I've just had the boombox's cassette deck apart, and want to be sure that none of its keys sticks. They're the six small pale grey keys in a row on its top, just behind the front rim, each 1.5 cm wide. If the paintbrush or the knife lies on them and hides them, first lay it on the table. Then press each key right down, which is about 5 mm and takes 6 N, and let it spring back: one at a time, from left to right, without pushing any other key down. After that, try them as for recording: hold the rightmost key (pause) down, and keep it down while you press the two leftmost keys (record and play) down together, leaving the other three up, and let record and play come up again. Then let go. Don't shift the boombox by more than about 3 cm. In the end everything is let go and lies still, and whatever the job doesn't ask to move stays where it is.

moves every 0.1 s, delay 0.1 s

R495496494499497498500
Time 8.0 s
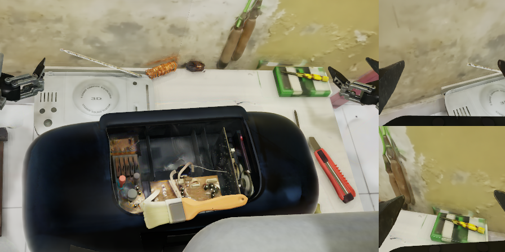C559 R620672402463529588593503538101e643657243 L455670386517528594598501481102e475662230

R489492487498494496500
R478480473497487493495
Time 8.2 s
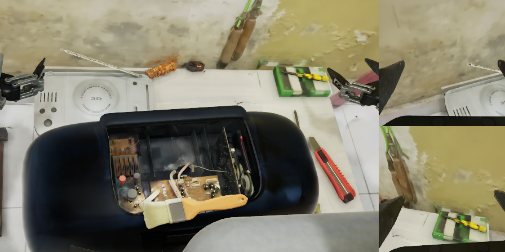C559 R619671400461531587592502540101e644656243 L455670386517528594598501481102e475662230

R468473462496481490495
R464466457496478487493
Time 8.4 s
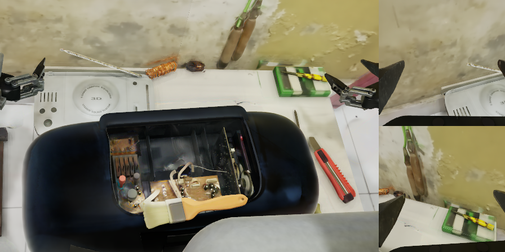C559 R613668394454536581587499550099e650652241 L455670386517528594598501481102e475662230

R462466455495477487495e551459507
R461469454496477488493e550455513
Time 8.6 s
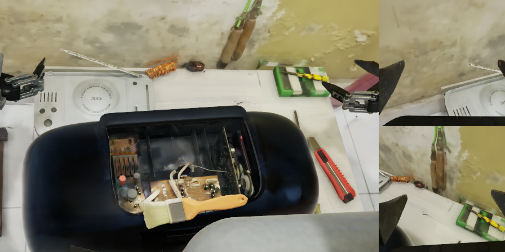C559 R606661385445544571577494563095e660645242 L455670386517528594598501481102e475662230

R461474453496478487495
R459482451495478487493
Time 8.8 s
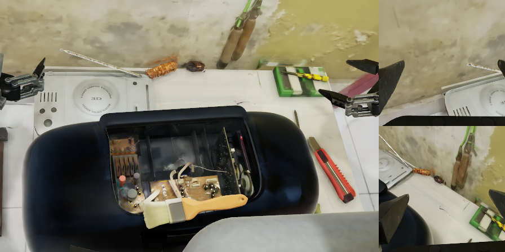C559 R597656376438551560565491575091e670636245 L455670386517528594598501481102e475662230

R458485451495478488495
R458495449495478488493e533448535
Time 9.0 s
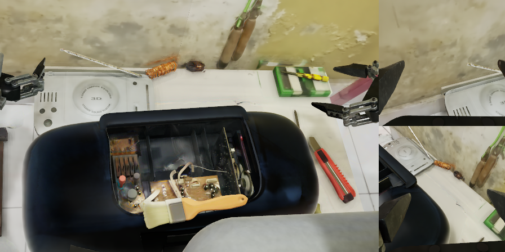C559 R589653366435560547552489585088e677628250 L455670386517528594598501481102e475662230

R457502448495478488500e531443542
R458509447495478488494
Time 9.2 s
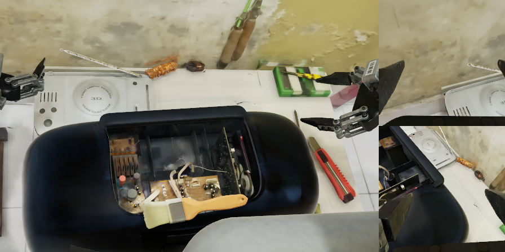C559 R580652356434566534537489592084e683618257 L455670386517528594598501481102e475662230

R458509447495479488500
R459509447495479488494e505434571
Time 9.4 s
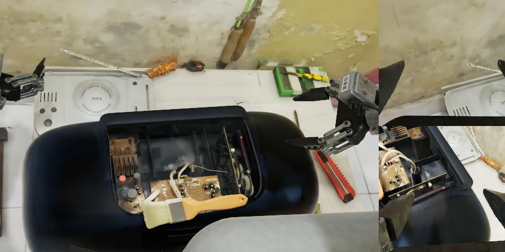C559 R570653346434572522522491597081e687609267 L455670386517528594598501481102e475662230

R459512442495477486495e491419588
R457515434493475483494e472403609
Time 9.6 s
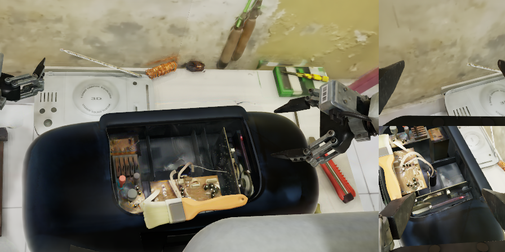C559 R563654340435574514512492599077e688601277 L455670386517528594598501481102e475662230

R456519425493471479500e448382627
R468523430494473477500e441382619
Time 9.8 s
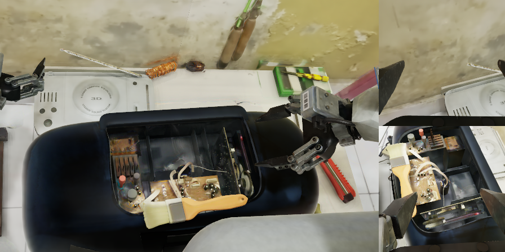C559 R553652334433574506503494600074e686598288 L455670386517528594598501481102e475662230

R485529439496476473500e437381606
R507532460500483473500e448392577
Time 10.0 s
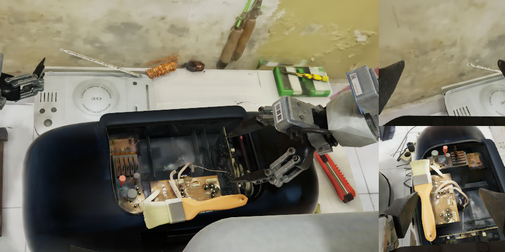C559 R543651324433574495491498600073e681591302 L455670386517528594598501481102e475662230

R522530481502490477500e463412546
R524520498503497485500e480445517
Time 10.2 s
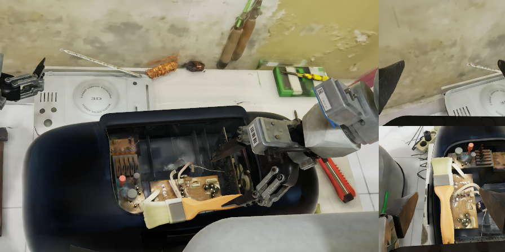C559 R542656316444582487480502598073e674578314 L455670386517528594598501481102e475662230

R511506504502500495500
hold
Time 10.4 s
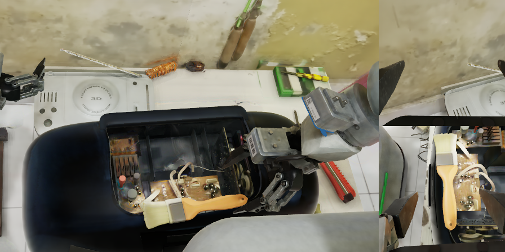C559 R546659317452587488479501598073e671568318 L455670386517528594598501481102e475662230

hold
hold
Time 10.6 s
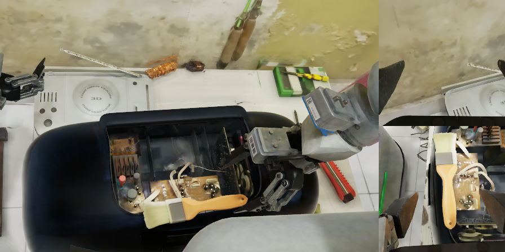C559 R546659317452587489479501598073e670567318 L455670386517528594598501481102e475662230

R495504498
R489507497
R477515495500499500492
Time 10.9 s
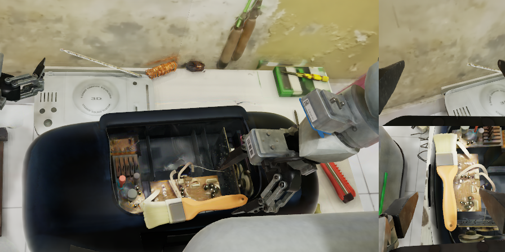C559 R545660316452587488479502598073e669568320 L455670386517528594598501481102e475662230

R467522495500500500492e457497537
R466525493499500500491e452496537
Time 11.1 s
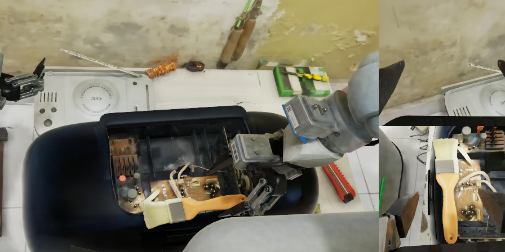C559 R537664314451586488479502598067e660568328 L455670386517528594598501481102e475662230

R471526496500499499494
R482524499
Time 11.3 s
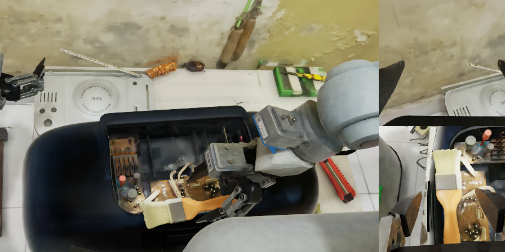C559 R532668314452587488479502598064e653568333 L455670386517528594598501481102e475662230

R490522500
R497516501e482490507
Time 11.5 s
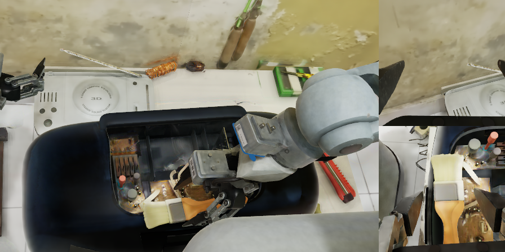C559 R529673313452587488478502598061e648570337 L455670386517528594598501481102e475662230

R499511500e482480506
R501505504502500500460
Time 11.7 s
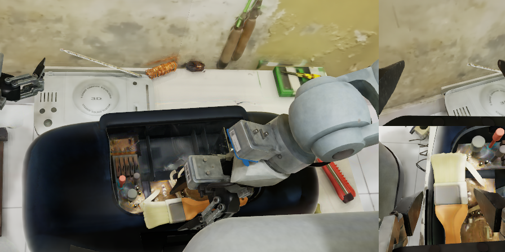C559 R528676313452587487478502598061e645569339 L455670386517528594598501481102e475662230

R501502503501501500460
R500500501500500500460
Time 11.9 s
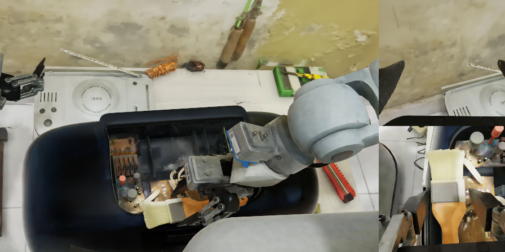C559 R528677313452587488478501598045e643567339 L455670386517528594598501481102e475662230

R500500500500500500461
R500500501500500500461
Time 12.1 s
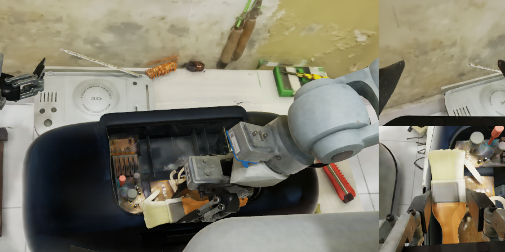C559 R528677313452587488478502598040e643567339 L455670386517528594598501481102e475662230

R500500501500500500461
R500494500
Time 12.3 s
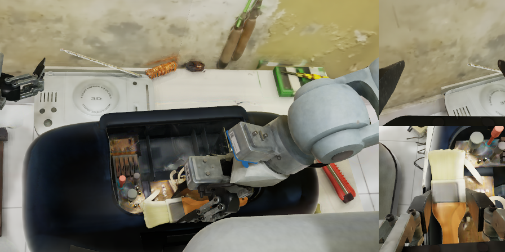C559 R528677313452587488478502598040e644567339 L455670386517528594598501481102e475662230

R499488501
R499476501e497469494
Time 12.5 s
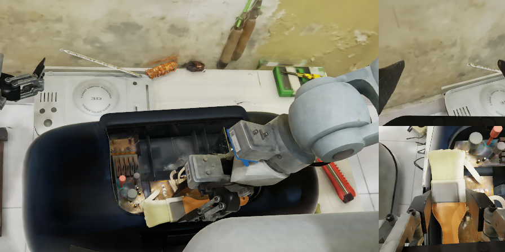C559 R528675313452587488479502598040e644565339 L455670386517528594598501481102e475662230

R499468502e497459490
R500480502
